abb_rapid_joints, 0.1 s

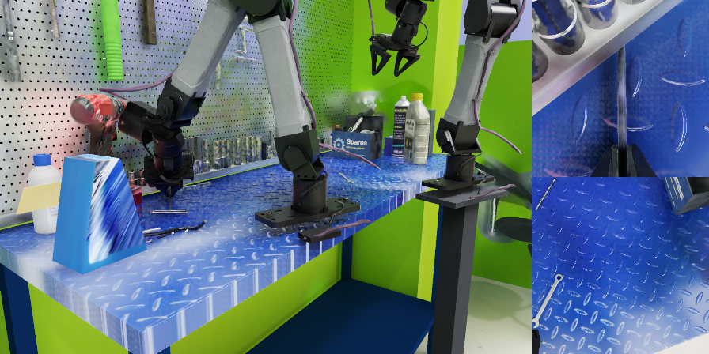R joints -13 75 90 -78 -7 -11, 279 -271 299, 46 2 -89, 1 -100 -2, 90. L joints 40 103 45 -9 32 52, 322 382 20, 60 -19 -78, -32 -95 -2, 4. Camera -555 672 241, 83 -52 -21, -53 -85 -1
T_ROB_R: MoveAbsJ [-12.6,74.8,90.4,-78.4,-6.8,-11.2], vmax, fine, tool0;
T_ROB_R: g_MoveTo 89.6;
T_ROB_L: MoveAbsJ [40.1,102.7,44.7,-8.5,32.2,52.1], vmax, fine, tool0;
T_ROB_L: g_MoveTo 4.4;

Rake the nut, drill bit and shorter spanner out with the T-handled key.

T_ROB_L: MoveAbsJ [40.8,105.8,49.3,-15.2,33.1,56.6], vmax, fine, tool0;
T_ROB_L: g_MoveTo 0.4;
